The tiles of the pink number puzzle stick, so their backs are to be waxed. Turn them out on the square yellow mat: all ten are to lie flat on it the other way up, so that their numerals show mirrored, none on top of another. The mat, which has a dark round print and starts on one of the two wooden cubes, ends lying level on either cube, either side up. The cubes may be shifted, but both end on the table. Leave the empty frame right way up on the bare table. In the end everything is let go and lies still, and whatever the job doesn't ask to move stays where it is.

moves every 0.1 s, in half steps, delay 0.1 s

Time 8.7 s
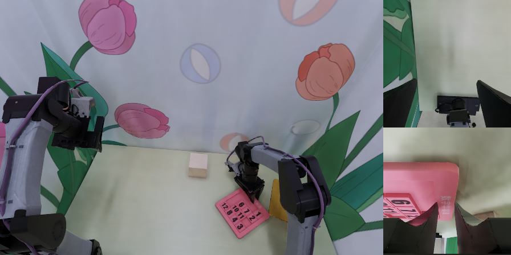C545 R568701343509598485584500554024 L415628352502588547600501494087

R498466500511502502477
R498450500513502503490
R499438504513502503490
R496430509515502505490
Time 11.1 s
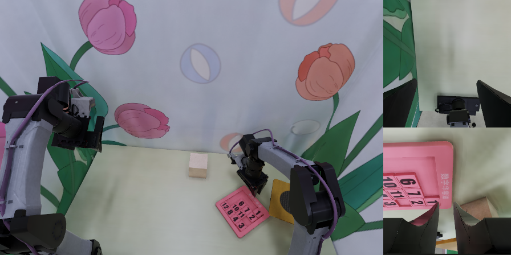C545 R567691345505600496585498552025 L415628352502588547600501494087

R503530487504498509513
R503532487502498508507
R505530487
R505526487501498504500
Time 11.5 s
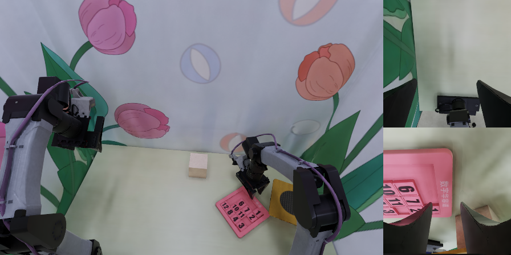C545 R567694345501600500586499551041 L415628352502588547600501494087

R505526487
R505526487
R506520489
R506522489
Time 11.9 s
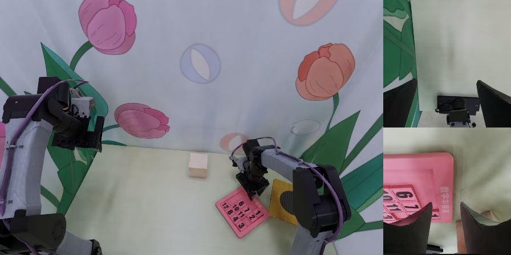C545 R567697345499600502586500551041 L415628352502588547600501494087

R506524489
R505522487
R507520484494498499500
R507518484494498499500
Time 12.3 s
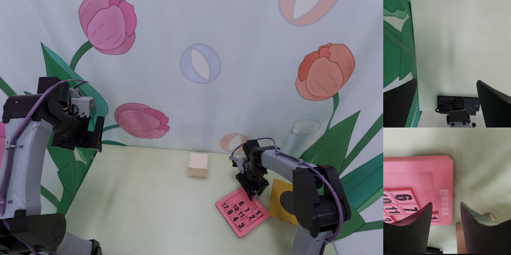C545 R567698345499600503586499551041 L415628352502588547600501494087

R507518484494498499500
R507518484494498499500
R507518486494498499500
R504516489
R503512493
